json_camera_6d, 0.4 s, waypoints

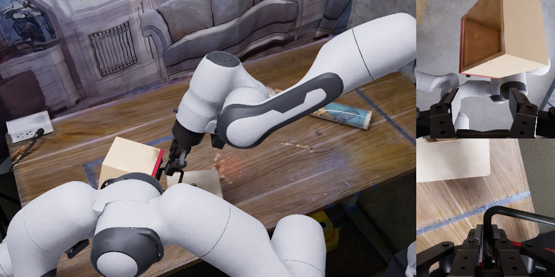R -92 71 1179, -38 72 57, 6 64 -77, 8. L -273 181 1092, 87 -48 12, -37 -79 -49, 50. Camera 1178, 0 -70 -72
{"right": {"position": [-0.092, 0.071, 1.179], "rotation": [0.922, 0.255, 0.290, 0.063, 0.641, -0.765], "gripper": 0.008}, "left": {"position": [-0.273, 0.181, 1.092], "rotation": [-0.332, -0.381, 0.863, -0.366, -0.791, -0.490], "gripper": 0.050}}

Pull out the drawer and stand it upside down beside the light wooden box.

{"right": {"position": [-0.131, 0.124, 1.185], "rotation": [0.972, 0.133, 0.195, 0.053, 0.682, -0.730], "gripper": 0.000}, "left": {"position": [-0.311, 0.218, 1.065], "rotation": [-0.402, -0.415, 0.816, -0.174, -0.841, -0.513], "gripper": 0.050}}
